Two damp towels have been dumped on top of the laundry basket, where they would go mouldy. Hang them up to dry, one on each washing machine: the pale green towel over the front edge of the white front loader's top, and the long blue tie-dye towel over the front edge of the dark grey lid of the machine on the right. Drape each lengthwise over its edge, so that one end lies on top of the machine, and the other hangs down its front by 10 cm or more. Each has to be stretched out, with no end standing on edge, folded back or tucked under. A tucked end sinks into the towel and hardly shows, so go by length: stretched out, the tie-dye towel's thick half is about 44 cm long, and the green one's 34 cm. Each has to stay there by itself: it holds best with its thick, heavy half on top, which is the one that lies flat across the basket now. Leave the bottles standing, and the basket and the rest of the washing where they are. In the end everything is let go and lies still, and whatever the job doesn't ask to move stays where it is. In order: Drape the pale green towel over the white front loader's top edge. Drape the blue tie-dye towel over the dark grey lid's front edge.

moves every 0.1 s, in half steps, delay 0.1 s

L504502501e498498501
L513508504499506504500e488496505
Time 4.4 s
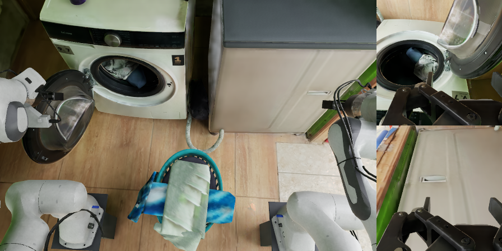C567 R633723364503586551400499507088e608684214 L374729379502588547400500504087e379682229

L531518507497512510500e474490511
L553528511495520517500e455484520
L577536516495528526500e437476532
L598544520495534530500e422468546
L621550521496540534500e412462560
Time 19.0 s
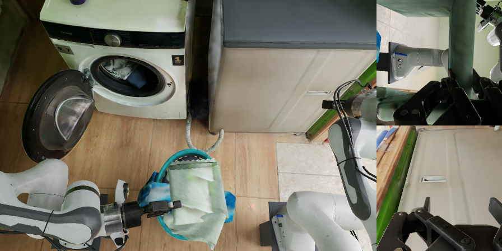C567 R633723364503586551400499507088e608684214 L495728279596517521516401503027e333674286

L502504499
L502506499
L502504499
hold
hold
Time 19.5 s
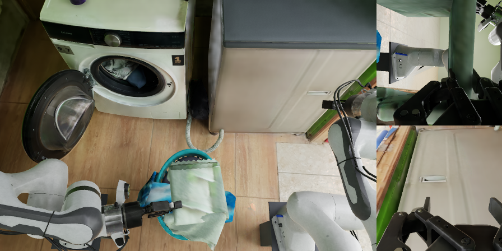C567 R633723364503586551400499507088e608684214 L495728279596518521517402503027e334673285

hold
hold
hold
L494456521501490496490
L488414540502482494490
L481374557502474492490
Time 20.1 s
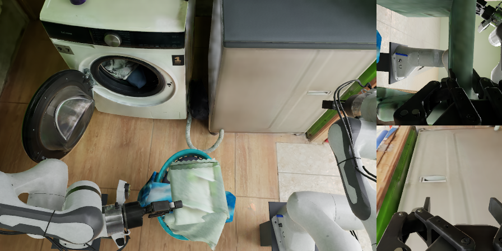C567 R633723364503586551400499507088e608684214 L496726281595518525518402504027e333675281

L474348567505472489490
L467344572508470488490
L464350575510472486490e458594373
L460366582510474488490e461574426
L456382587509478490490
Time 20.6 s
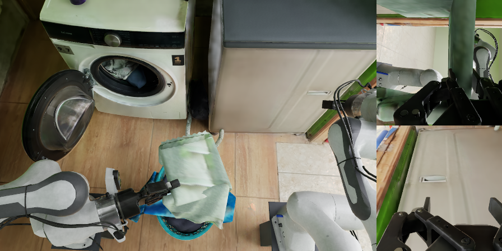C567 R633723364503586551400499507088e608684214 L494701292590514540513401506027e327684266

L453402597506482493490
L452414609504484495490
L453436611503486497490
L457452606501490498490e477512535
L461464597501492498490e482508534
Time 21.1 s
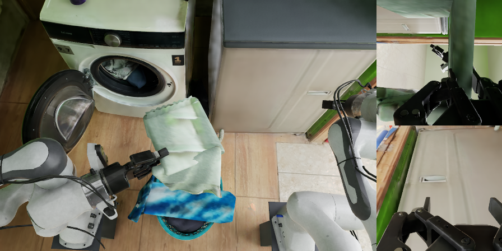C567 R633723364503586551400499507088e608684214 L487683309587508549507400504027e322690264

L462472593
L464478589
L465480586502502501490
L474488561
L476488562502506501490
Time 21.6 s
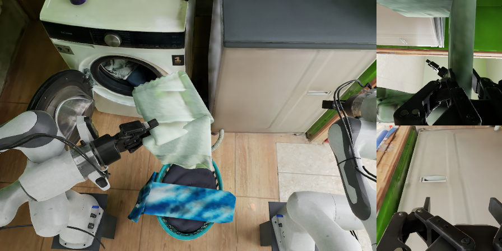C567 R633723364503586551400499507088e608684214 L479677329585508552507400505027e320690269

L475488564504506501490
L474486576504506501490
L483490560
L484492562
L485492566502506501490
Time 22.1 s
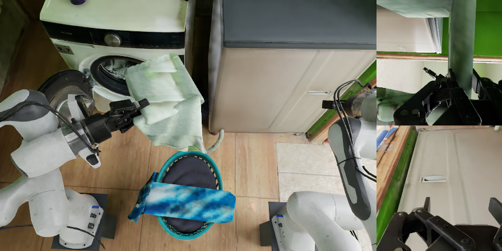C567 R633723364503586551400499507088e608684214 L474674341585507552506400504027e319691272

L482488576502508501490
L491492560502508501490e495494555
L493492560499508502490
L497492560499510502490
L494490569499510502490
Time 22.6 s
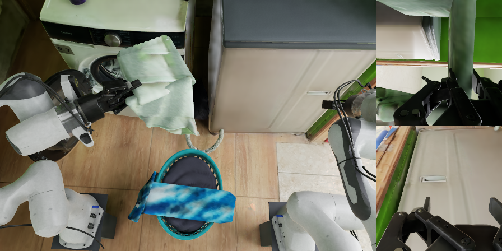C567 R633723364503586551400499507088e608684214 L468670356585506552506400503027e318691279

L499496554499510502490
L502498557498510501490
L501500563498510501490
L497498574498510501490
L503500555498508501490
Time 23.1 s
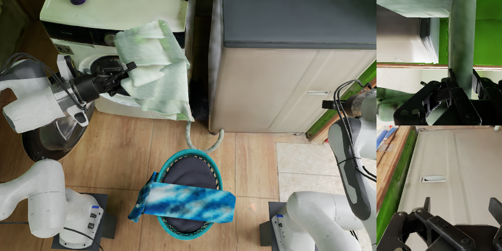C567 R633723364503586551400499507088e608684214 L464669368586506550506400502027e316693289

L503502555498510499490
L504502559500512500490
L500504571500512500490
L506504552498512499490
L510506553498514499490
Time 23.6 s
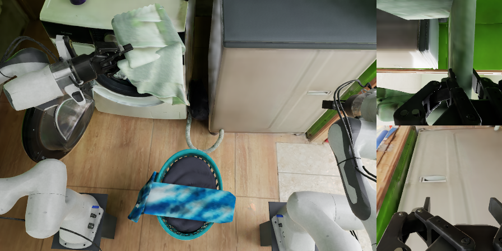C567 R633723364503586551400499507088e608684214 L460668385587505548506400501027e314698303

L511508555498514499490
L509508569498516499490
L513508550498514499490e501578598
L516510553499516498490
L519512556499518498490
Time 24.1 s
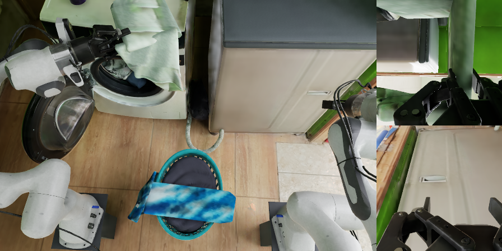C567 R633723364503586551400499507088e608684214 L458668399589505546506400501027e314707316

L518512568499518498490
L521512550497518497490
L522512552499518498490
L524512555499520498490e529560579
L522512567499520498490e533556578
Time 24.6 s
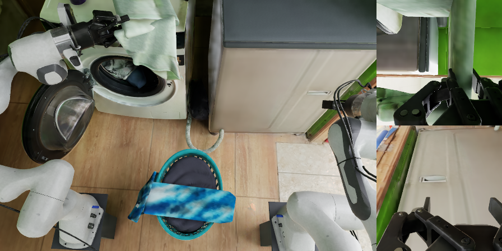C567 R633723364503586551400499507088e608684214 L456669412590505543505400501027e316716327

L525512549498516499490
L529512552500516500490
L530512555500518500490
L529510567501520498490
L531510551501518498490e539530559
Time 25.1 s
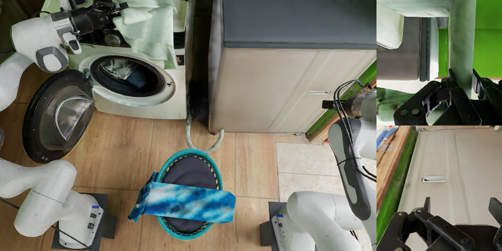C567 R633723364503586551400499507088e608684214 L454669428592505539505400500027e320722336

L532512555499518496490e543526558
L535516558501518498490
L532514568500518500490
L534510549500516500490
L535518545500518500490e544516548
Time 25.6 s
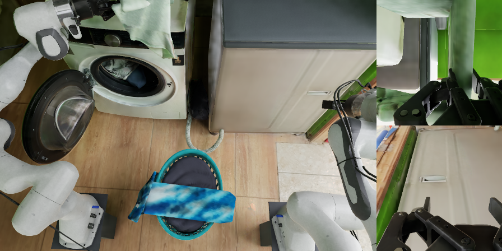C567 R633723364503586551400499507088e608684214 L452671443594504535504400500027e325725343

L536526540501522498490e543516544
L538540505500522500490
L539548472500522500490
L543548429499522502490
L544544398500522500490e474516476
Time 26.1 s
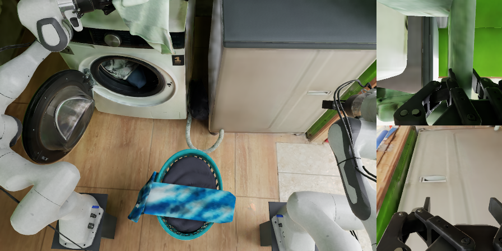C567 R633723364503586551400499507088e608684214 L452675448596503529503400500027e327728346

L541548379500520500490e460508459
L536552369499516502490
L532562376499510502490
L532574384498508501490
L533584401496506501490e461504449
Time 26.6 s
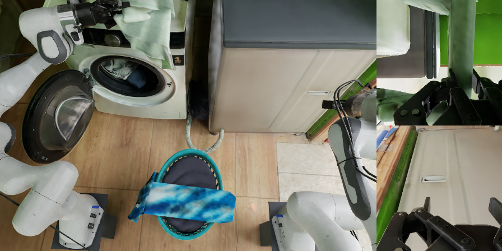C567 R633723364503586551400499507088e608684214 L454679434597502523503400497027e322729341

L531596413493506502490e465504455
L529602450490508505490
L528606483486506511490
L525600520482506511490e505486506
L519598549480504513490
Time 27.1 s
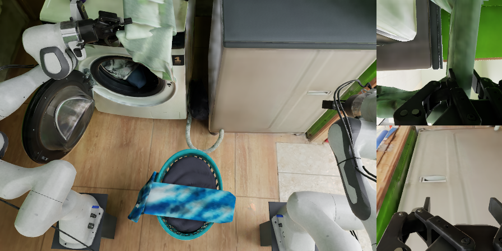C567 R633723364503586551400499507088e608684214 L455687425598501522502400495028e318730335

L515594569479502515490
L514594581477502516490
L514596581476502518490
L515596565476502518471e520460518
L515600554475502520470e517456513
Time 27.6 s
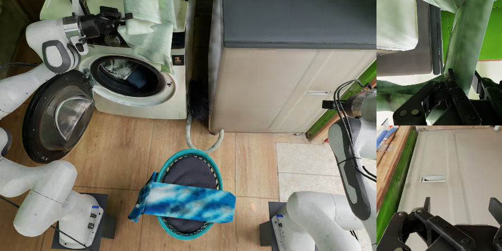C567 R633723364503586551400499507088e608684214 L455687433598499522501400494030e320730338

L517604542475504522470
L519606537475504522490
L518606532475504522490
L517606528473504521490e511464505
L516606532475504520490e513464506
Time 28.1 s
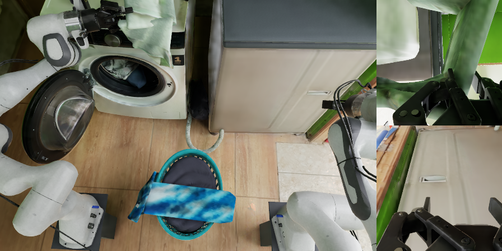C567 R633723364503586551400499507088e608684214 L454687438598500522501400496030e322727340

L516608538475504520490
L516612538477504521490
L515612536479504521490
L515614536482504520490
L515612536482504520490
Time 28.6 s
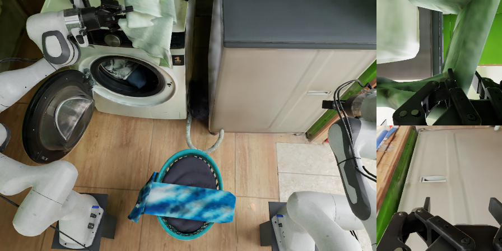C567 R633723364503586551400499507088e608684214 L455687439598502522502400498030e322724340

L513612535482504520490
L513612535482504520490
L513612535482502518490
L512610537482502518490
L512610537482502518490
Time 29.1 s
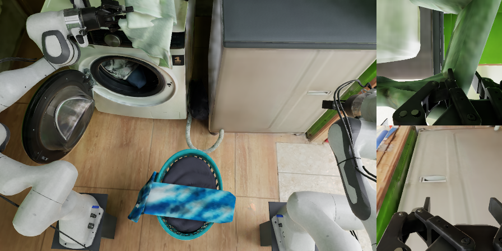C567 R633723364503586551400499507088e608684214 L455687439598502521503400498030e322723340

L510570522485502514490
L508528509489500509490
L506490493492500506490
L507456477495500503490
L513458448
L522472423495504503490
L532504403494506505490
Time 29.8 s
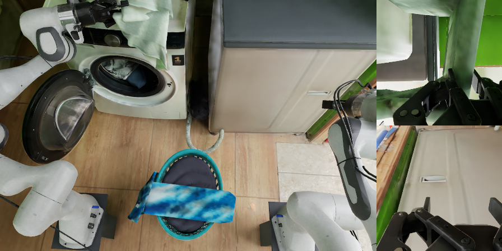C567 R633723364503586551400499507088e608684214 L451679438597501523502400497029e321722338

L540528391494508505490
L541550389493506502490
L541560389493506502490
L537568394494506500490
L535578400494506500490
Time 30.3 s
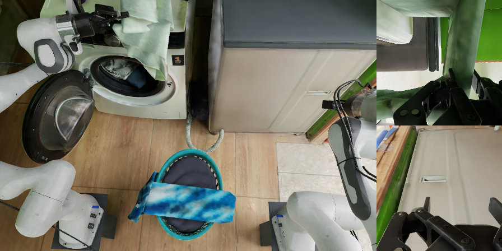C567 R633723364503586551400499507088e608684214 L453682425597502524503400496028e316720331

L534574418491508502490
L531586428491508504490
L530592438489510503490
L531598442489510503490
L532594447486510504490e489518488
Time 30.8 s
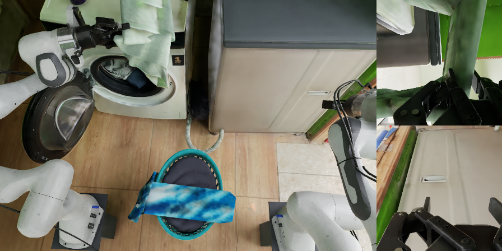C567 R633723364503586551400499507088e608684214 L454685418597500525502400493028e314721326

L533596451484510506490e491514489
L534598456482510505490
L535598460479510507490
L533600464479510507490
L533600466479510507490
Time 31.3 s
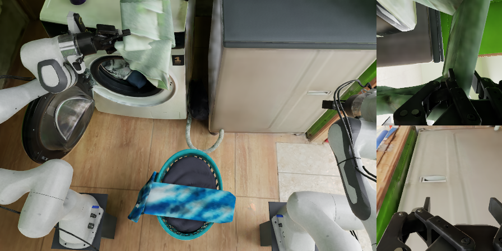C567 R633723364503586551400499507088e608684214 L454688414597500525502401490029e312723324

L533600466477510506490
L533600466477510506490
L532596470477510508490
L531594472477508508490e499500496
L530590475475508507490
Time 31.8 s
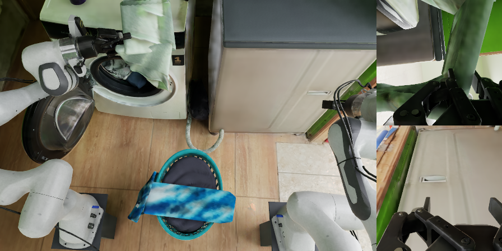C567 R633723364503586551400499507088e608684214 L454690413597499524502401489029e312724324

L531590478475508507490
L531588480475508507490
L530588482475508507490
L530586482475508507490
L530586482475508507490
L528572462477506508490
L524556445477506508490
L524554430477504508490
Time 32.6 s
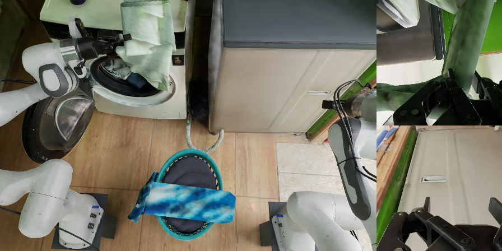C567 R633723364503586551400499507088e608684214 L454691411597500524502401489029e311724322

L523550421477504506490
L524554424479502507490
L524554432484502506490
L524552440486502504490
L524544453488502505490
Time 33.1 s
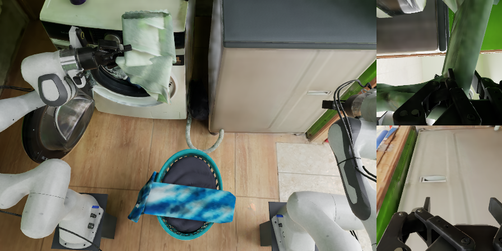C567 R633723364503586551400499507088e608684214 L454695403597502523503400495030e309723317

L525540457491502504490
L526536460491504504490
L527536458491504504490
L527534458491504502490
L525532455491504502490
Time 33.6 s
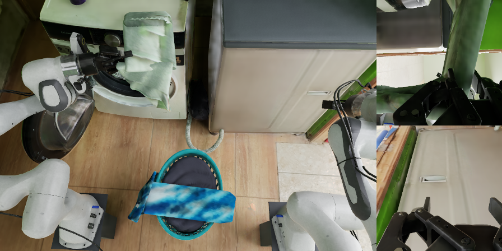C567 R633723364503586551400499507088e608684214 L455698399597503524504400496029e308723314

L525532455493504502490
L524526459493504502490
L523524463493504502490
L524520467494504500490
L523518469494504500490
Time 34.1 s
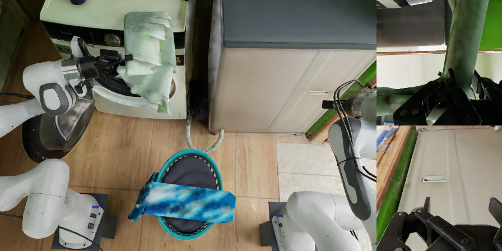C567 R633723364503586551400499507088e608684214 L455700397597504524505400497029e307723313

L523518469494504500490
L523516469494504500490
L522514473496504501490
L516510480
L509504490
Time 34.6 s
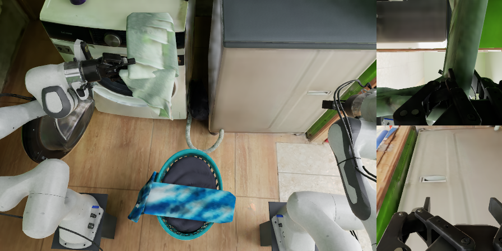C567 R633723364503586551400499507088e608684214 L457702394597505522505400499029e307722312

L502500499
L501496502
L499496504
L499496504
L499496504
L499496504
L499496504
L499496504
L499496502
L499496502
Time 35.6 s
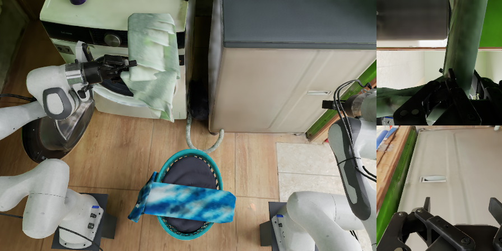C567 R633723364503586551400499507088e608684214 L458702393597505522505400499029e308722313

hold
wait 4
L502500513489500503490
L502502528478502504490
L500502556479502507490
L500504579483504508490
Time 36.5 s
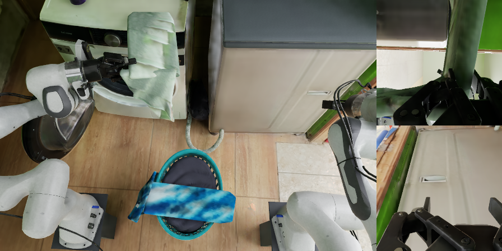C567 R633723364503586551400499507088e608684214 L457702396597505522504400504029e308722314

L501506567490502507490
L504508574494504507490
L504510578494504505490
L503512568496504505490
L500510577499504504490
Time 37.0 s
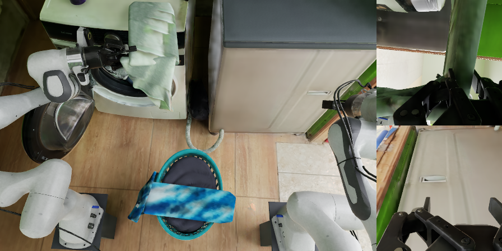C567 R633723364503586551400499507088e608684214 L457701409597507521505401510028e311721321

L499508583501506504490
L498506570503506505490
L499504577503506503490
L497502580503506503490
L497500568501506502490
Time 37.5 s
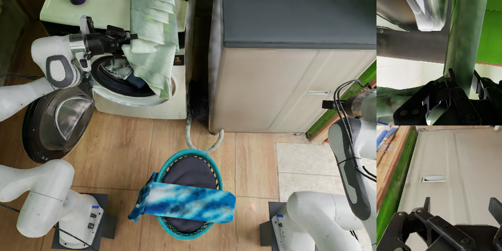C567 R633723364503586551400499507088e608684214 L457702424597509521506401511028e316722330

L498498566501506502490
L497496560501506502490
L495496553501506502490
L495498546501506502490
L495498538501506504490
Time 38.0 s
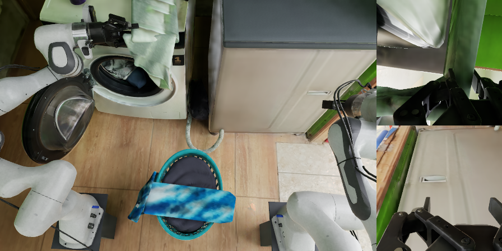C567 R633723364503586551400499507088e608684214 L457702435598510520507401512028e320723336

L495498530500506506490
L495498532500506506490
L495498538500504506490
L495498546500504508490
L495498553502504509490
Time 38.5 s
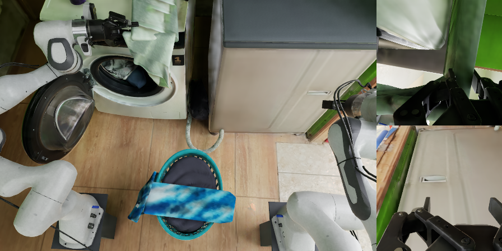C567 R633723364503586551400499507088e608684214 L457702436598511518509402515028e321722338

L493498558502502509490
L495498559506502508490
L500500500500500500490
hold
L499502498
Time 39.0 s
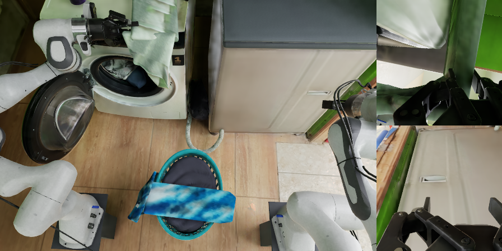C567 R633723364503586551400499507088e608684214 L457702436598512517509402518028e321721338

hold
L499494496507502512490
L500486494514504523490
L498484506514506529490
L496482520514506531490
L495484532511504526490
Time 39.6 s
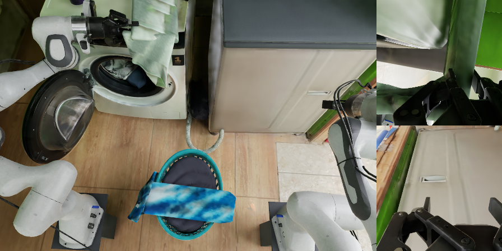C567 R633723364503586551400499507088e608684214 L457701436597518516516402514028e322719338

L494488542508502521490
L500500500500500500490
L500500500
L499502498
hold
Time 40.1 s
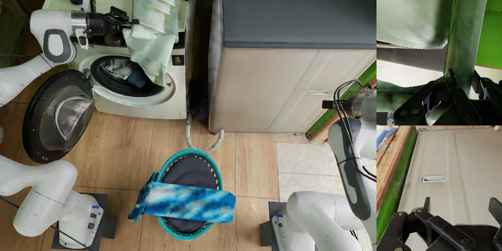C567 R633723364503586551400499507088e608684214 L457700436596522516520403514028e323716338

L499498496505500506514
L498494493509502513514
L496488491511502518514
L495484488512504522508
L495486490510504522500
